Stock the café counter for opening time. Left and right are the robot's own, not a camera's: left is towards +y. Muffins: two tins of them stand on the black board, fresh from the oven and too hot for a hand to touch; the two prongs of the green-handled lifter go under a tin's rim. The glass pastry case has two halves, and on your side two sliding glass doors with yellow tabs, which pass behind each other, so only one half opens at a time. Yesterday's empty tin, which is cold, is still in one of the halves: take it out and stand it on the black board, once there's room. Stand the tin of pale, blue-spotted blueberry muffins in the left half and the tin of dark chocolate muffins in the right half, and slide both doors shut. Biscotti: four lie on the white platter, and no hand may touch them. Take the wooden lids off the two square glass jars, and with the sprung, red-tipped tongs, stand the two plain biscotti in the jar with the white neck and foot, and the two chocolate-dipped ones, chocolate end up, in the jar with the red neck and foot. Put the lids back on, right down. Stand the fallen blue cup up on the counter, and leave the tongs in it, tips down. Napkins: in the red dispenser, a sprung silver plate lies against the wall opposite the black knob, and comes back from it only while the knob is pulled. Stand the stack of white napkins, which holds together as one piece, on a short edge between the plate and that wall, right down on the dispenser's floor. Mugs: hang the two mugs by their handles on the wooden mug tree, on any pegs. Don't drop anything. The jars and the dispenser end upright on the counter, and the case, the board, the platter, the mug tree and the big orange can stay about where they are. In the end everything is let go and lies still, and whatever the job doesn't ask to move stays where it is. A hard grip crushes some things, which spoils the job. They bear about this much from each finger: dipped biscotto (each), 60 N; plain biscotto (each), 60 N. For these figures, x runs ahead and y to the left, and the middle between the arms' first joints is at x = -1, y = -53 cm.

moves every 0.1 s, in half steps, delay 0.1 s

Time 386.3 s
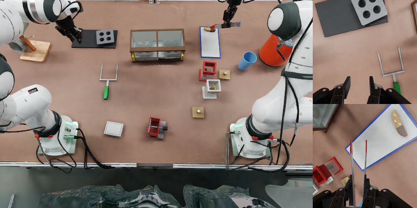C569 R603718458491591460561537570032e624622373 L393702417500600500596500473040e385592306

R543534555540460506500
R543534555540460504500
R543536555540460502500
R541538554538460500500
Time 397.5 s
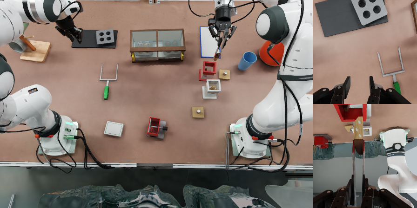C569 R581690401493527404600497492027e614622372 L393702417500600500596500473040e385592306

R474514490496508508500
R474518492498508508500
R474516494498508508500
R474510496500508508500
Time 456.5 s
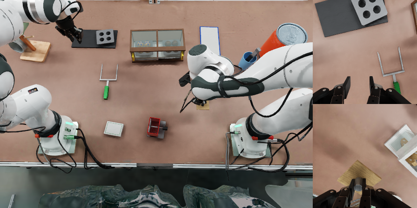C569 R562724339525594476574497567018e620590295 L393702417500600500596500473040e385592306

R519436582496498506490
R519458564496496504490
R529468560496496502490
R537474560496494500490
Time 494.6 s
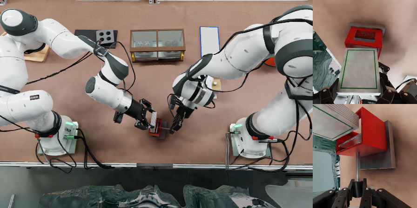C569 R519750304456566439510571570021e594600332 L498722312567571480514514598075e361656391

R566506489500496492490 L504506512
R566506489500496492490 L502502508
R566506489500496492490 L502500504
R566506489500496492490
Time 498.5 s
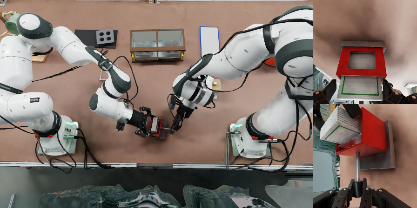C569 R519750304456566439510571570021e594600332 L498739309569572489514501599089e369662392

R566506489500496492490 L498492508
R566506489500496492490 L498492506
R566506489500496492490 L498490504
R566506489500496492490 L498490502
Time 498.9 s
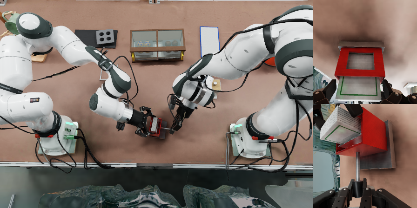C569 R520750304456566439510571570021e594600332 L498739310569572490515500599089e369661392

R566506489500496492490 L498492500
R554504491500496492490 L490482500
R542504493500496492490 L484472500
R532504494500496492490 L476462500
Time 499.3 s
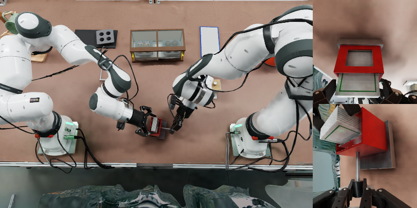C569 R520750304456566439510571570021e594600332 L499738310570571490515500599089e369659392

R520502496500496492490 L468458502
R508502498500496492490 L462458508
R498500500500496494490 L460456514500498506500
R490500500500496494490 L460454536500500506500
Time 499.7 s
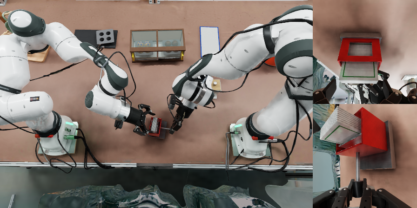C569 R519750304457566439511571569021e594600333 L497730311571570490514500599089e364655391

R486502500 L459450556502500506500
R484500500 L461450570502502506500
R490500500 L461448580
L461448580
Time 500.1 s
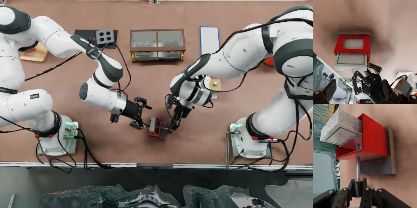C569 R516750304457567439511571570021e593601333 L493722319570570490514500599089e354648389

L463448578
R502500498500498496529 L473466552
R502500498500498496529 L480480530
R502500498500498496529 L488492508
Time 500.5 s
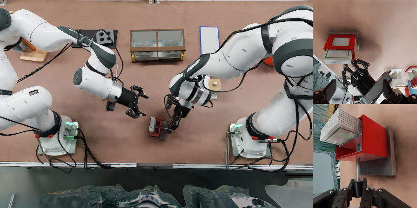C569 R516750304458567439511571570025e593601333 L489716329570571491513499599089e345642385

R502500496500498498520 L496496496
R500500498500500498507 L500494498
L500494500
L502494502
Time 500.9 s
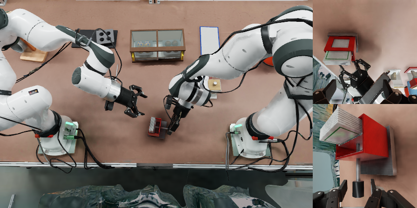C569 R516750304459568439511570570050e593601333 L488716329569572491513499599089e343641384

L502494504
L504496506
L504496506
L504496506
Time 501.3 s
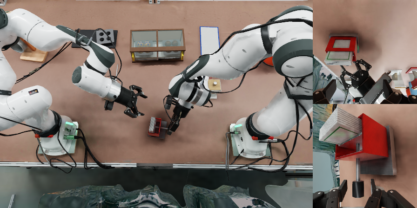C569 R516750304459568439512570570050e593601333 L488716328569572490515499599089e343641384

L504496506
R512482516 L504496504
R522466532 L502498502
R531446546
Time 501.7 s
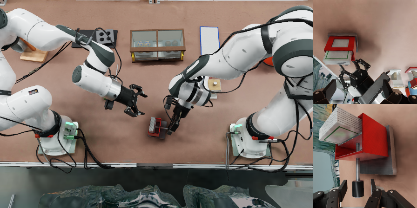C569 R517750304460568439512570570050e594601333 L488716329569572491514499599089e343641384

R537428556
R543408553
R547402545
R546408533
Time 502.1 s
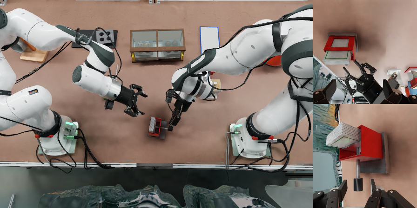C569 R518743311460567438512571569050e599597329 L488716330569572491514499599089e343641384

R542416523
R536428516
R532438512
R528448510
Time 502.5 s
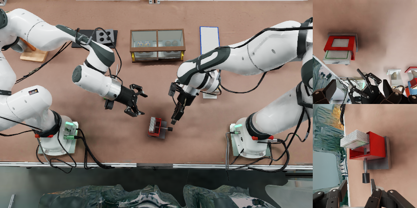C569 R521732314460568438512570570050e607592318 L488716329569572490514500599089e343641384

R526454510
R524460510
R522460510
R522462508
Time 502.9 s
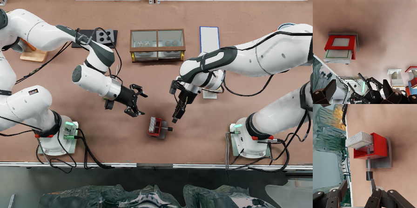C569 R522729315460568439512570570050e610591313 L488715329569571490515500599089e343641385

R522460508
R522464508 Le504490496
R520470506 Le504490496
R520474506
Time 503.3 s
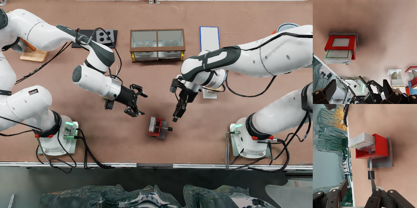C569 R522727316460568439512570570050e611591311 L488715329569572490514500599089e343641385

R518478504
R518480504
R518480504
R516482506
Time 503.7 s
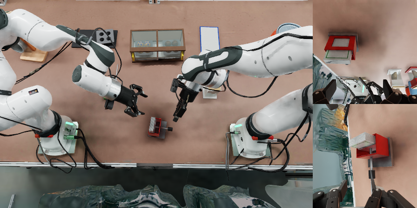C569 R523726315460568438512571570050e612591310 L488716329569572490514500599089e343642385

R510484506
R506490502
R500494500
hold
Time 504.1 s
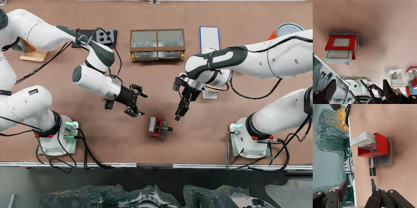C569 R525724316459568439512570570050e614590307 L488715329569571490515500599089e343641384

R496502498
R496504498
R496504498
R496504498
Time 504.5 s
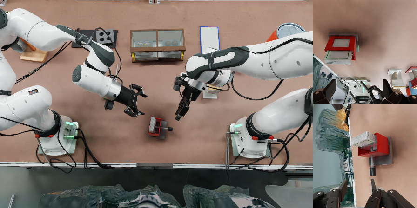C569 R525723316459568439511570571050e615590305 L488716329569572490515500599089e343641384

R496504498
R496504498
R496504498 L504498500
R496504498 L504498498
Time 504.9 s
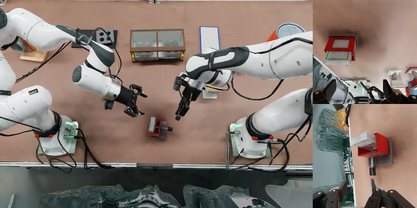C569 R525723316459568439511570571050e614590305 L488716329569572490515500599089e343640384

R496504498 L502498498
R496504498 L502498498
R496504498 L502498498
R494504498 L502498498
R494502498 L502498498
R494500500 L502498498
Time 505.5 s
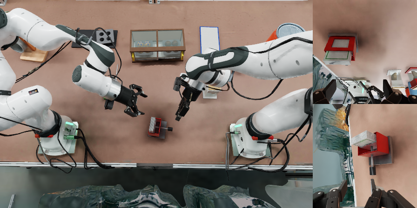C569 R525724316459568439512570570050e614590306 L488716329569572490514500599089e343640384

R494500502 L502498498
R494500502 L502498498
R496500502
hold
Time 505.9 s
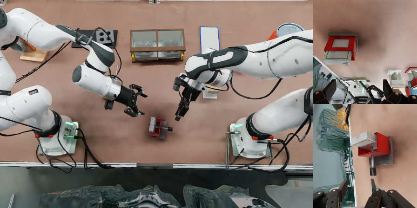C569 R525724316459567438512571570050e614590307 L488716329569572490514500599089e343640384

hold
hold
hold
hold
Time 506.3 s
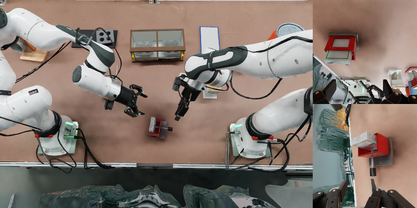C569 R525724316459568439512570570050e614590307 L488716329569572490515500599089e343640384

hold
hold
hold
hold
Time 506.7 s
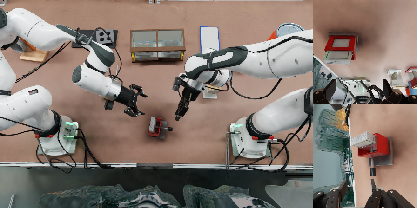C569 R524724316459568439512570570050e614590307 L488716329569572490515500599089e343640384

hold
hold
hold
hold
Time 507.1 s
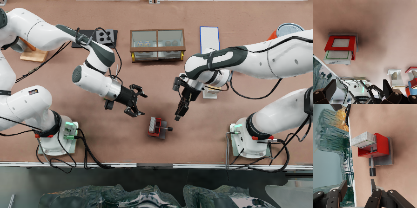C569 R524724316459568439512570570050e614590307 L488716329569572490514500599089e343640384

hold
hold
hold
hold
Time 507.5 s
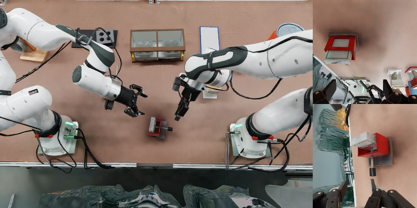C569 R524724316459568439512570570050e614590307 L488716329569572490514500599089e343640384

done
